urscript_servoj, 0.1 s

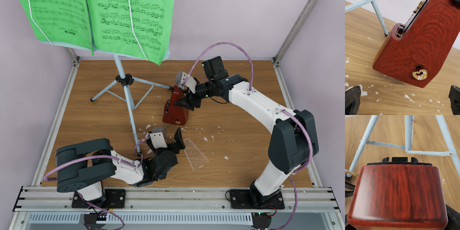R joints 27 100 80 -29 -42 -36, 347 0 199, 12 81 -57, 98 -17 -3, 60. L joints -72 97 25 50 -60 -45, 242 37 103, 97 -17 -19, -8 -90 43, 89. Camera -110 18 847, 50 0 -86, 1 -100 0
servoj([0.4774, 1.7496, 1.3905, -0.5023, -0.7378, -0.6250]) # right
rq_move(85) # right
servoj([-1.2495, 1.6938, 0.4282, 0.8802, -1.0389, -0.7870]) # left
rq_move(0) # left

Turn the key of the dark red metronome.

servoj([0.4842, 1.7450, 1.3654, -0.4612, -0.6956, -0.5975]) # right
rq_move(114) # right
servoj([-1.2500, 1.7732, 0.4403, 1.0566, -1.0473, -0.7411]) # left
